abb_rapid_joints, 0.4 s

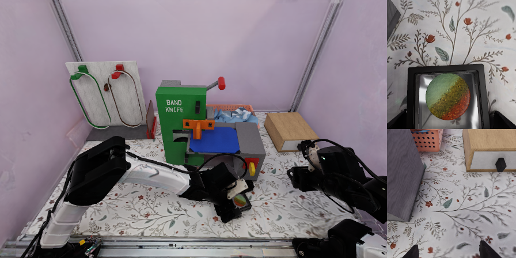R joints 27 32 26 -38 15 14, 213 -344 131, 76 7 -64, 9 -100 0, 61. L joints -71 129 86 -10 2 3, 164 -131 14, 15 -60 -78, -97 -24 0, 91. Camera -174 6 647, 77 1 -64, 0 -100 -1
T_ROB_R: MoveAbsJ [27.4,31.8,25.9,-37.7,14.8,13.8], vmax, fine, tool0;
T_ROB_R: g_MoveTo 60.7;
T_ROB_L: MoveAbsJ [-71.4,128.8,86.0,-9.9,2.1,2.7], vmax, fine, tool0;
T_ROB_L: g_MoveTo 91.0;

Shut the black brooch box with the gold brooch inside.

T_ROB_R: g_MoveTo 60.2;
T_ROB_L: MoveAbsJ [-71.2,128.8,85.7,-8.3,2.4,2.6], vmax, fine, tool0;
T_ROB_L: g_MoveTo 61.6;
